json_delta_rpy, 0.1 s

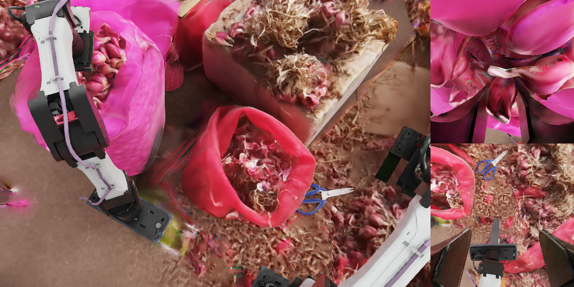R 272 -278 618, 47 -2 -88, -2 -100 1, 87. L 214 476 457, 13 14 -98, 47 -88 -7, 33. Camera -68 -54 1385, 29 16 -94, 48 -88 0

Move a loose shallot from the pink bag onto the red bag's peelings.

{"left": {"position": {"x": 1.1, "y": 0.2, "z": 2.0}, "grip": 0.31}}
